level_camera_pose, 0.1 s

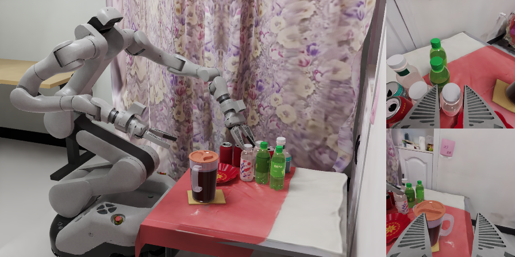R -90 639 1589, 91 35 -22, -18 -14 -97, 114. L 256 754 1834, 41 71 -58, -82 0 -58, 56. Camera 930, 0 34 94, 100 0 0
R478660647591535478482486403114 L564689709541571442418500442056

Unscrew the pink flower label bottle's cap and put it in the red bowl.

R489659652593534485493476403111 L565689708541571442418500442028
